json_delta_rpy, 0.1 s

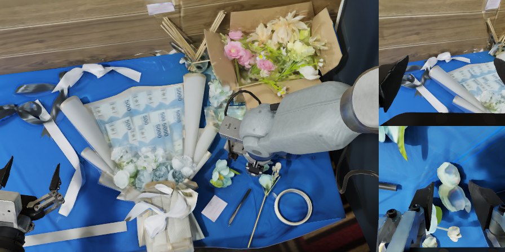R 401 -158 16, 1 -9 -100, 85 -53 6, 38. L 422 323 278, 92 -28 -26, -29 -96 0, 92. Camera 125 65 1182, 33 -6 -94, -17 -99 0

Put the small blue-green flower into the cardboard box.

{"right": {"grip": 0.37}}
